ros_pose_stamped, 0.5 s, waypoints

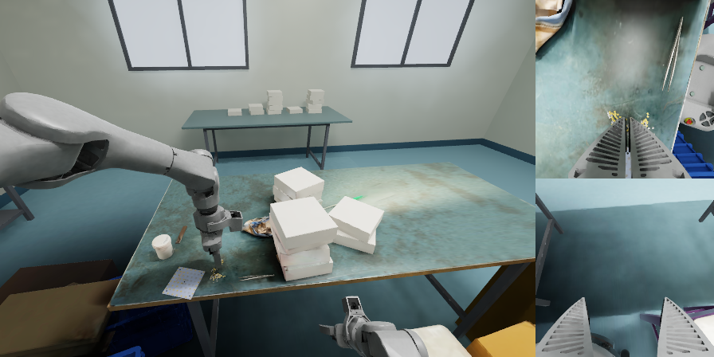R 438 -224 -193, 50 1 -87, 1 -100 0, 119. L 540 197 24, 0 0 -100, -96 -29 0, 4. Base. Camera 44 27 655, 86 0 -50, -1 -100 0
right_pose: {position: {x: 0.4382, y: -0.2239, z: -0.1929}, orientation: {x: -0.966, y: -0.003, z: -0.258, w: 0.003}}
right_gripper: {position: 0.1186}
left_pose: {position: {x: 0.5398, y: 0.1966, z: 0.0244}, orientation: {x: 0.804, y: -0.595, z: 0.000, w: 0.002}}
left_gripper: {position: 0.0044}
base: {forward: 0.0000, left: 0.0000, turn_left: 0.000}

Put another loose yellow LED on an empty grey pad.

right_pose: {position: {x: 0.4382, y: -0.2239, z: -0.1930}, orientation: {x: -0.966, y: -0.003, z: -0.257, w: 0.003}}
right_gripper: {position: 0.1193}
left_pose: {position: {x: 0.5456, y: 0.1902, z: 0.0192}, orientation: {x: 0.820, y: -0.572, z: -0.001, w: 0.002}}
left_gripper: {position: 0.0037}
